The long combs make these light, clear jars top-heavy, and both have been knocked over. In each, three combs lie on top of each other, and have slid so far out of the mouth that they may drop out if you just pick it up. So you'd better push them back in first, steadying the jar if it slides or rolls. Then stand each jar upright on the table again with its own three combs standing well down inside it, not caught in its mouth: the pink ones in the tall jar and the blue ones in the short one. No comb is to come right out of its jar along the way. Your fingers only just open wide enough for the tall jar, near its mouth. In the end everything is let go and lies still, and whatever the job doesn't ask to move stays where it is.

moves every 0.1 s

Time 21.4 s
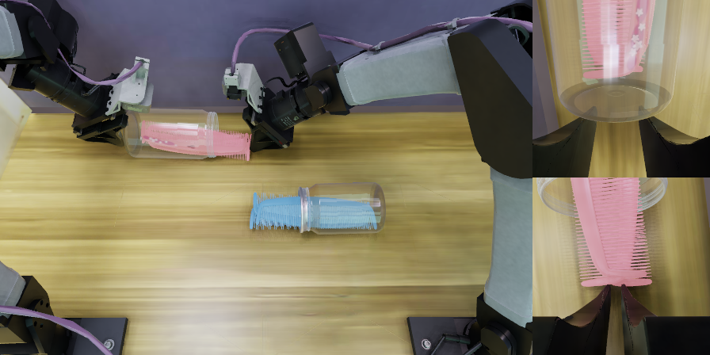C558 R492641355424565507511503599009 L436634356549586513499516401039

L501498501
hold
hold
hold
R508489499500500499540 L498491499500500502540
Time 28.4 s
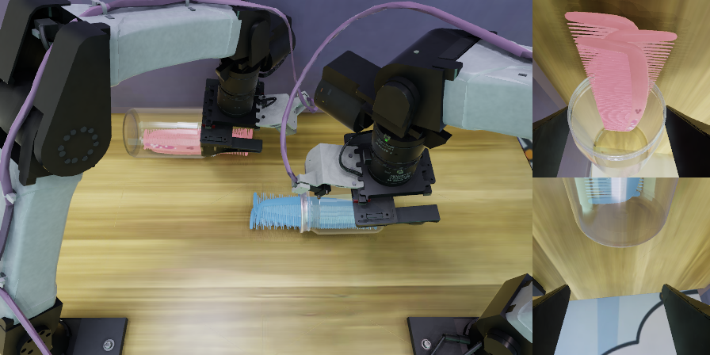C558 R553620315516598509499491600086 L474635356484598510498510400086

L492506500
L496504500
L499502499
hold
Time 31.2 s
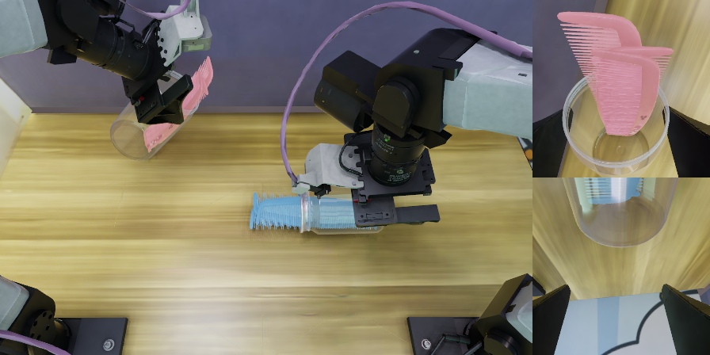C558 R553620315516598509499491600086 L463613359557574534533517407085

L504474493504498471490
L504476492503499470490
L504479491503499470490
L504481489502499470490
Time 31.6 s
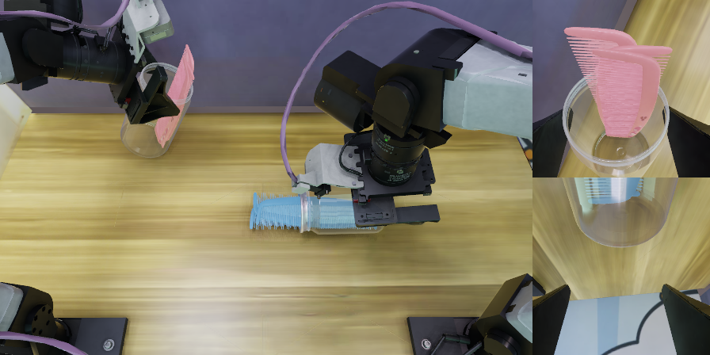C558 R553620315516598509499491600086 L461609360572553544543516411085

L504485488501499471490
L503488487500500471490
L503493487498500473490
L503496486496501476490
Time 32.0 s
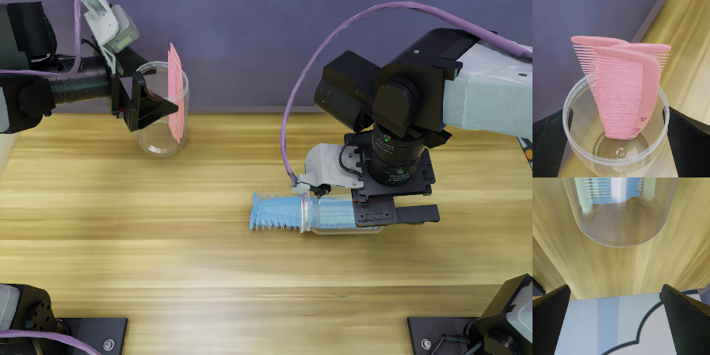C558 R553620315516598509499491600086 L460608360581528552550512414085

L504496486494502482490
L504497489494502485490
L503497493496502487490
L502501495496502490490
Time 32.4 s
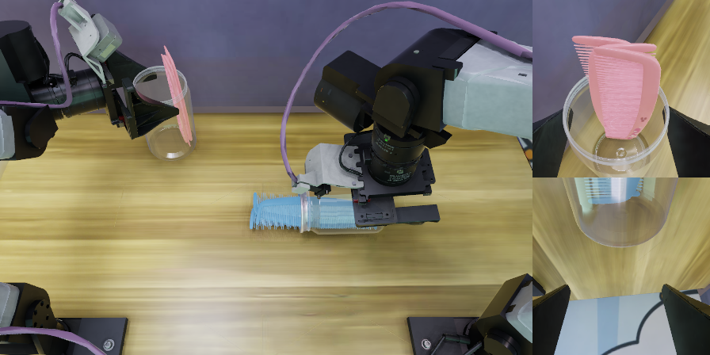C558 R553620315516598509499491600086 L460609358584516552552505415085

L502504495495502494490
L502501496496502496490
L502502496497502497490
L502503497497502498490
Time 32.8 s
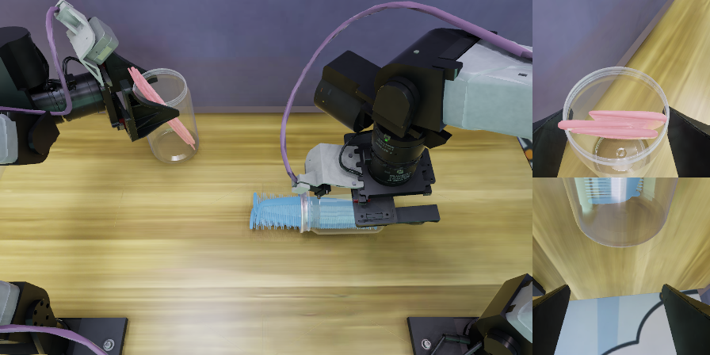C558 R553620315516598509499491600086 L460609358584514552552502415085

L502503497497502498490
L502502497497502499490
L502503497497502499490
L502502497497502499490
L502502497497502499490
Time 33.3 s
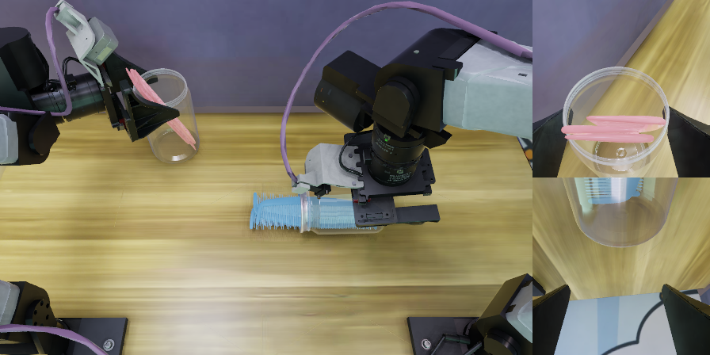C558 R553620315516598509499491600086 L460609358585514551552502414085

L501502498497501499490
L501502498497501499490
L501502499
hold
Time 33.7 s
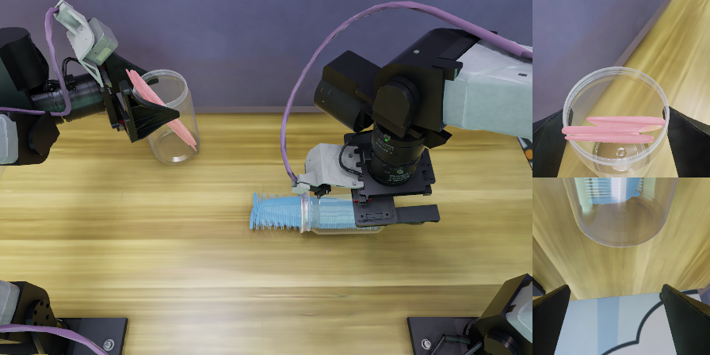C558 R553620315516598509499491600086 L460609357585514550551502414085

hold
hold
hold
hold
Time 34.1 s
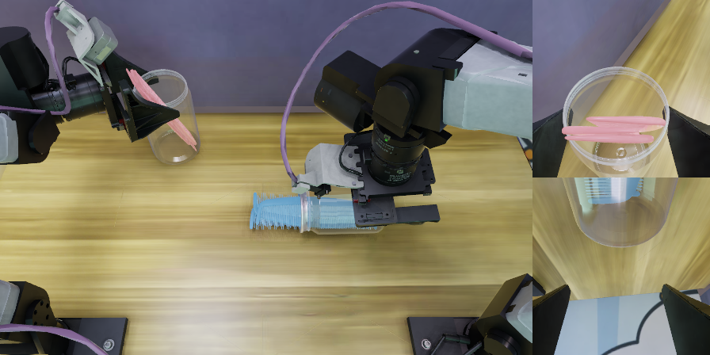C558 R553620315516598509499491600086 L460609358585514550551501414085

hold
hold
R490500500 L500501499500500500514
R481500500
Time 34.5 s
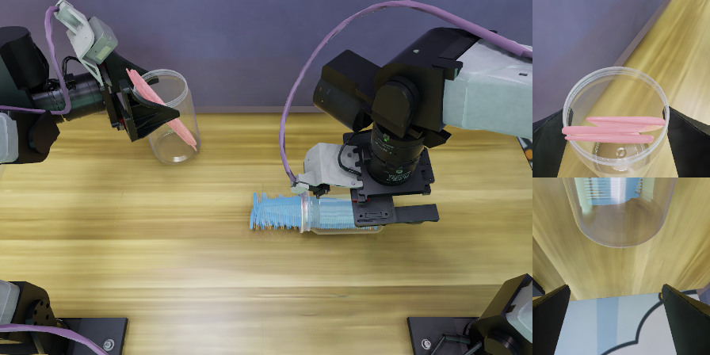C558 R551619316515598510498490599086 L461610357585515550551499414086

R468501500 L496500497
R462504498498502498500 L492496496503500501500
R473506497498503498500 L492494496504500501500
R472506497498504499500 L485492492506499501500
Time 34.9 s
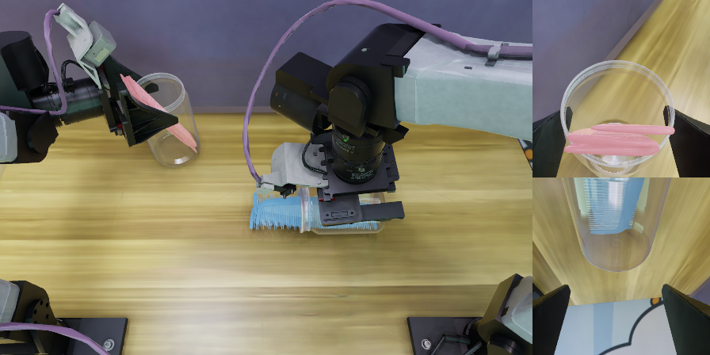C558 R540619316515598511496490599086 L459612356586516549550493414087

R467504497498504499500 L479490487507499502500
R472505497499503499500 L482490489507499502500
R473507496498503499500 L480486487509500502500
R474506496498503499500 L479483486509501503500
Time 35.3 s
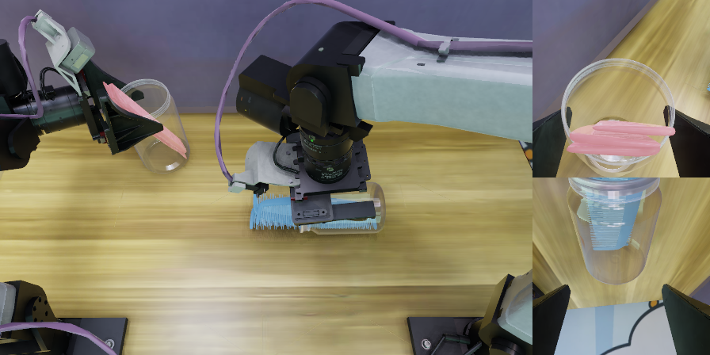C558 R531618317515598512496489599086 L453612351585517550552489415087

R471506497498503499500 L477481485510501503500
R482507496498503498500 L485481492513502504500
R486507496498503498500 L488479494515503504500
R487506496498503498500 L489479494514503504500
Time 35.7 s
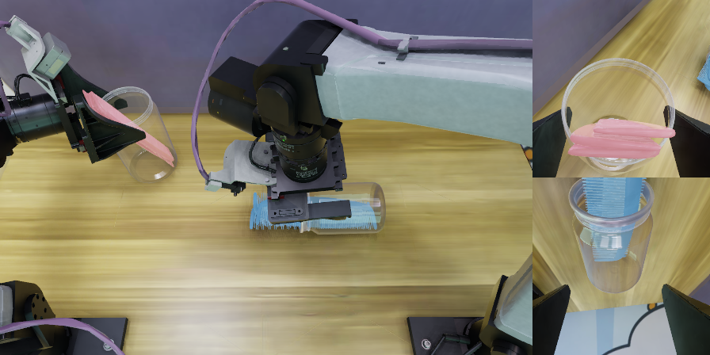C558 R525618317515598512497489599086 L448611347585518550552486416087

R486507496498502499500 L488477496515502504500
R488508496498502498500 L490475498516503504500
R490508496498502498500 L491475499515503505500
R493508496498502498500 L493476502515503505500
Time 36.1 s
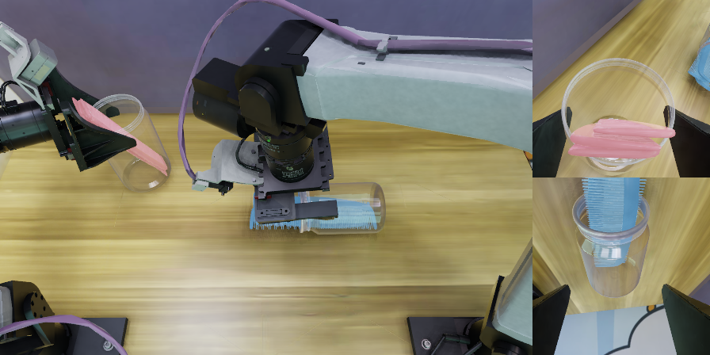C558 R521618317514598512497488599086 L446611343585518549552483416087

R493507496498502498500 L492473506518502506500
R492507496497502498500 L491472506518502505500
R491508496497502498500 L490473504517502505500
R492508496497502498500 L492473504516502505500
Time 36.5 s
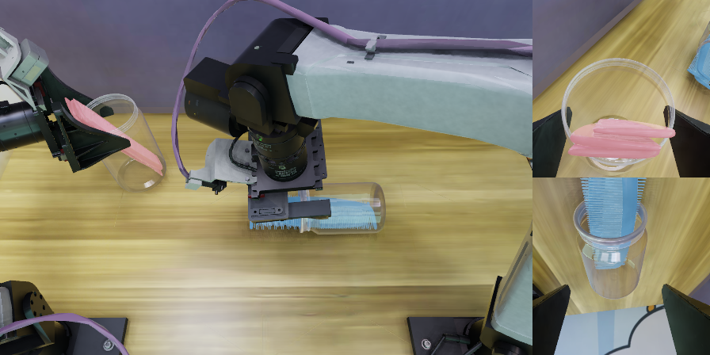C558 R519618317515598512498488599086 L444610342585517549552484416087

R495508495497502498500 L494474506517502505500
R497508495498501498500 L495475507517502505500
R498508495498501498500 L496477508516502505500
R498508495497501498500 L496477508515502505500
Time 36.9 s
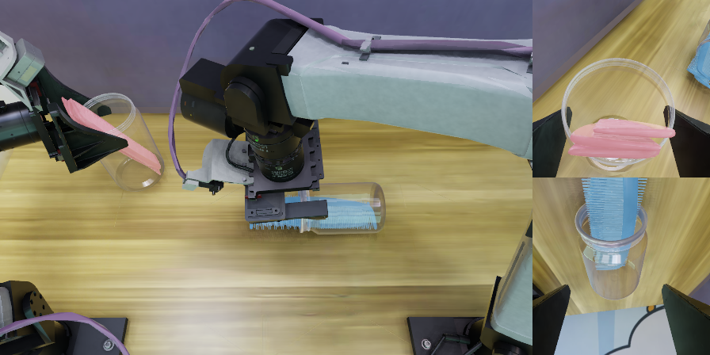C558 R518618317515598512498488599086 L443609342585517549552485416087

R499508496497502498500 L496477508515502505500
R499507497498501499500 L496477508515502505500
R498504497 L497482505512501504500
R499502498 L499489503508501503500
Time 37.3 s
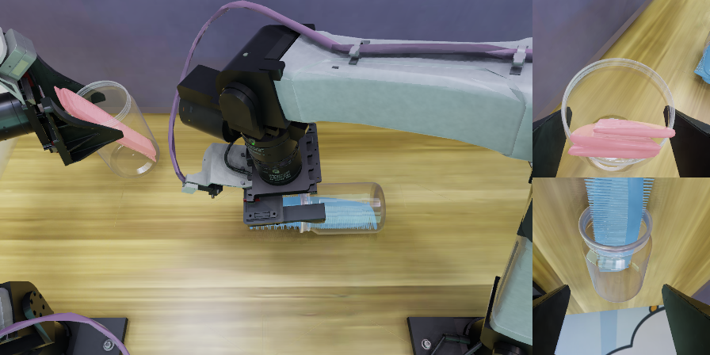C558 R518619316516598510498490599086 L443604344586515550551496414087

R500502499 L499495502504500501500
L499498501
L500500500
R502501500
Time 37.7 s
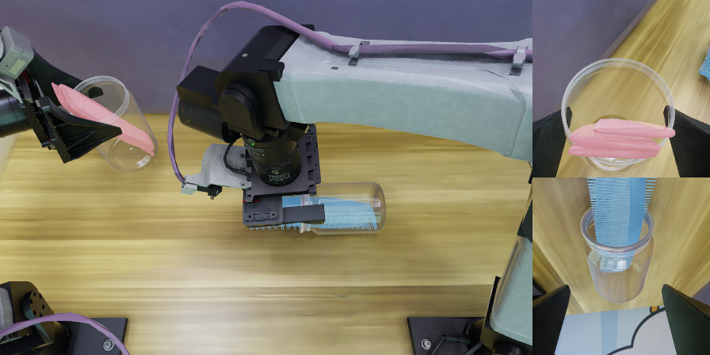C558 R518619316516598510498490599086 L442603344586514550550500414087

R502501500 L500502499
R502501500 L500502499
R502501500 L500502499
L501502499
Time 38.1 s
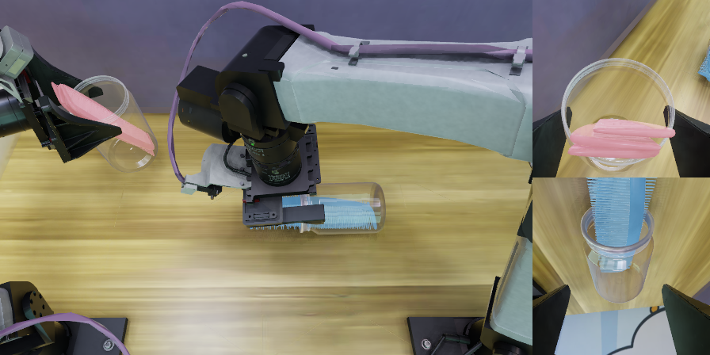C558 R518619316516598510498490599086 L442603344586513550551500414087

R501501500 L500502499
R501501499 L500503499
L500503499
L500503499
